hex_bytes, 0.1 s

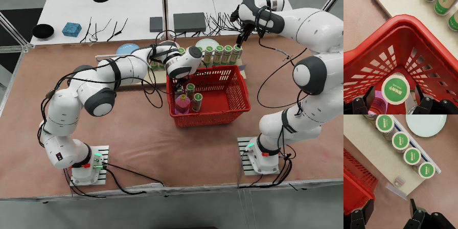R 392 819 858, 0 100 0, 66 0 75, 66. L 22 991 678, -22 96 15, 57 0 82, 72. Camera 1165, -2 90 44, 100 2 0

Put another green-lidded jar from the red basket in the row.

800800800800800800431800800800800800800304
